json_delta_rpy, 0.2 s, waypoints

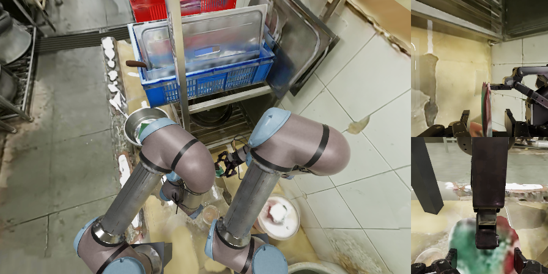R 416 -138 400, -19 68 -71, 96 27 -1, 73. L 408 -116 420, 19 -68 -71, 19 -68 71, 49. Camera 123 -8 1427, 44 -6 -89, -7 -100 3

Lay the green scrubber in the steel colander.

{"right": {"position": {"x": 0.2, "y": 0.0, "z": 0.1}, "grip": 0.74}, "left": {"position": {"x": -0.2, "y": -2.0, "z": -4.3}, "rotation": {"roll": 0.1, "pitch": 0.1, "yaw": -0.1}, "grip": 0.51}}
